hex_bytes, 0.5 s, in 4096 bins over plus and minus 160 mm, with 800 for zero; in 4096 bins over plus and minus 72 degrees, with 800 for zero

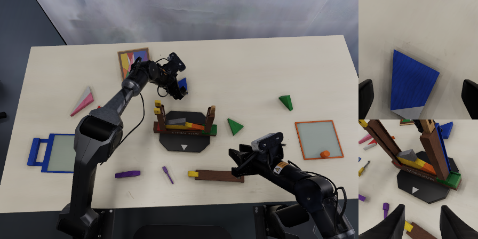R 158 682 178, -55 63 55, 83 36 42, 33. L -13 843 486, 46 84 29, 55 -1 -84, 87. Camera 907, -1 93 37, 100 1 0

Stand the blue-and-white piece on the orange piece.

800800800800800800A828037EF9208007F780D1DE
